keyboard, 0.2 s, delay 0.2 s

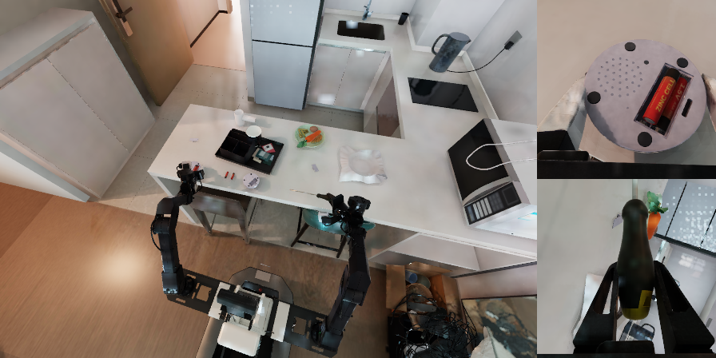R 285 877 441, -31 46 83, -28 -88 39, 28. L -417 982 673, -18 35 92, 98 -1 19, 88. Camera 1023, 0 85 53, 100 0 0

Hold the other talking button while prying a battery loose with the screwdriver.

R> x28 L> r3 x41
